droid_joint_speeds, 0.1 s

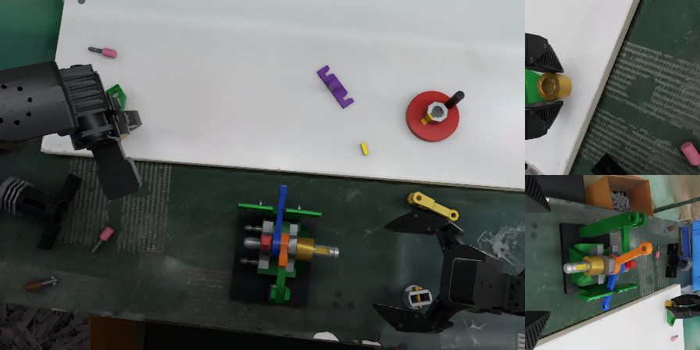R joints 47 -49 -29 -154 -16 36 67, 230 -155 114, 7 70 -71, 99 -10 0, 108. L joints -106 61 -125 -113 -24 -6 -65, 424 282 36, 23 11 -97, -41 91 0, 35. Camera 203 9 893, 18 2 -98, 9 -100 0

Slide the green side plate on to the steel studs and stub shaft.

[0.00, 0.00, 0.00, 0.00, 0.00, 0.00, 0.00, 0.00, -0.18, 0.19, 0.17, 0.11, 0.57, -0.30, -0.05, 1.00]
